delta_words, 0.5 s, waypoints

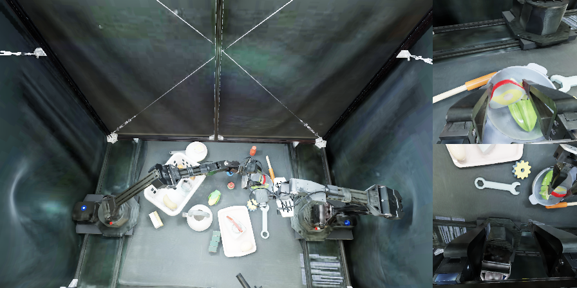R 269 1018 243, -4 100 -2, -9 1 100, 60. L 253 1182 401, 91 36 -20, -22 0 -98, 46. Camera 1248, 1 89 45, 100 -1 0

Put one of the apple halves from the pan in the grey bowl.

R left 2 down 7 near 1 tipright 2 open 1 L right 5 down 7 near 13 tipaway 1 ccw 2 tipleft 4 close 3
